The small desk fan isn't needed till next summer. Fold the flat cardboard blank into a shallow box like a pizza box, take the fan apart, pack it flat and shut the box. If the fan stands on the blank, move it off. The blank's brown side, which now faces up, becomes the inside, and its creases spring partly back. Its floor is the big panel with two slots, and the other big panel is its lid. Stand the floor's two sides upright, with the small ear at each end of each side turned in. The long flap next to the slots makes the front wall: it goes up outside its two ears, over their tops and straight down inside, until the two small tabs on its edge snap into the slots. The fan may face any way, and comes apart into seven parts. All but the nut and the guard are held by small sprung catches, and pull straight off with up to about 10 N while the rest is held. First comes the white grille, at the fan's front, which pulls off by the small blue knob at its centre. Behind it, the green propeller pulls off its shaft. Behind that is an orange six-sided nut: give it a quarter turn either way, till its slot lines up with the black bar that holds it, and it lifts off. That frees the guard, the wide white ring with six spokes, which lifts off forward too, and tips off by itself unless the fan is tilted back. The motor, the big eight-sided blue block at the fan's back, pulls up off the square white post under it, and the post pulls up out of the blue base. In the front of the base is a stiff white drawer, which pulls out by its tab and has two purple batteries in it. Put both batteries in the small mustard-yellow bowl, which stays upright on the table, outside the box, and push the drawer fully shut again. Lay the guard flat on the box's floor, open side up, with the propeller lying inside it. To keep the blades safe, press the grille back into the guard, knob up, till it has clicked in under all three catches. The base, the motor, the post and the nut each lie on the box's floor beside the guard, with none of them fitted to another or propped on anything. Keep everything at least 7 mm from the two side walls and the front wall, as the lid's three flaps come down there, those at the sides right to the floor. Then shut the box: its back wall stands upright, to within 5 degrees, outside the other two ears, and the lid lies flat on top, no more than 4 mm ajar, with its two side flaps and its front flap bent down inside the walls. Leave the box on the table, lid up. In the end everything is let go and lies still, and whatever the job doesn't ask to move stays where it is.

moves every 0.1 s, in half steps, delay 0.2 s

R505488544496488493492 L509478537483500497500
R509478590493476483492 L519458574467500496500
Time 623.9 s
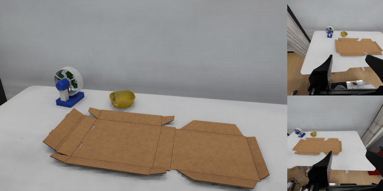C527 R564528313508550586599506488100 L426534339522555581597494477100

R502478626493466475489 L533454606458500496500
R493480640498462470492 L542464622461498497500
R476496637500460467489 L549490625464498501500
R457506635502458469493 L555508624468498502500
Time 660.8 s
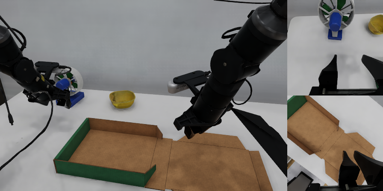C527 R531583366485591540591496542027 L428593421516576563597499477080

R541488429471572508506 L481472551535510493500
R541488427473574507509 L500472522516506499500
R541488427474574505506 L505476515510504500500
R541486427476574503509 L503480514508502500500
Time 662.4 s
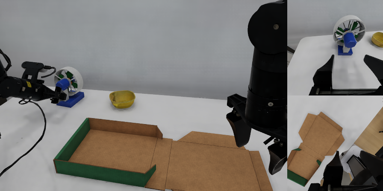C527 R551570329513599510541504409064 L421592435526553580595499470090

R512504489495498493500
R511502492495498495500
R507502495
R503502495
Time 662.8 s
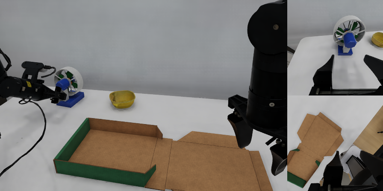C527 R552570328514599509541502409064 L421592435526553580595499470090

R502502498
hold
hold
L504516511
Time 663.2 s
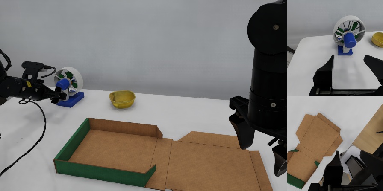C527 R552570328515599508541501409064 L421592435526553580595499470090

L509532523498502500500
L514548530498504500500
L518564527496504501500
L520562529494502499500
L521554533
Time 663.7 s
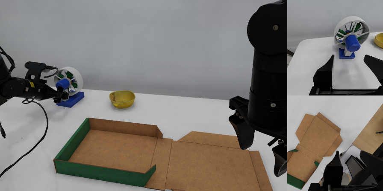C527 R552570328515599508541501409064 L422594440527552581595500469090

L516544531
L513542526494498499500
L510540518493498497500
L509538513491496498500
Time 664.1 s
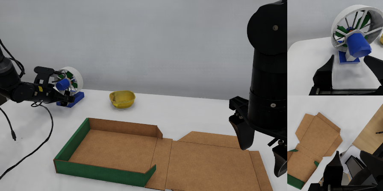C527 R552570328515599508542501409064 L425600446529551581594502466090

L506534509491496498500
L507532507491496498500
L504528501493496497500
L501526496493496497500
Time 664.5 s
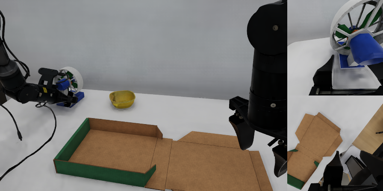C527 R552570328515599508542501409064 L426602450529551581594502466090

L501524494493496497500
L501522494493496497500
L501520494493496497500
L501520494493498497500
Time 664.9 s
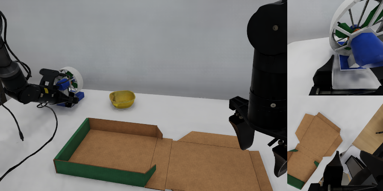C527 R552570328515599508542501409064 L426603451529551581594501466090

L501518494494498499500
L499512496
L502506498
hold
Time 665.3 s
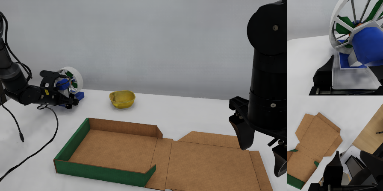C527 R552570328515599508542501409064 L426605450528553580594500467090

hold
L500500500500500500460
L498500500500500500460
L498500500500500500460
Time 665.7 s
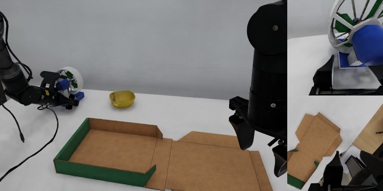C527 R552570328515599508542501409064 L426606450528554580594500467083

L498500500500500500460
L500500500500500500460
L498500500500500500460
hold
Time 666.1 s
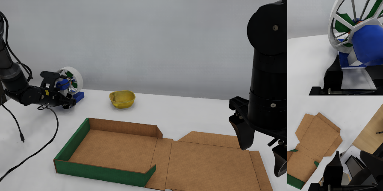C527 R552570328515599508542501409064 L426606450528554580594500467064

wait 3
L496466493
L495432485
L498404478
L499378484
L517376482512506498490
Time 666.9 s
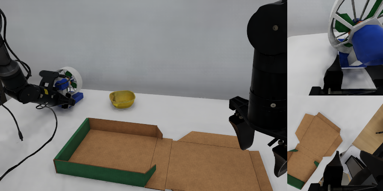C527 R552570328515599508542501409064 L426604447527557577595498468064

L535390473514510497490
L570424452512516498490
L597452434510522498490
L620462428512528498490
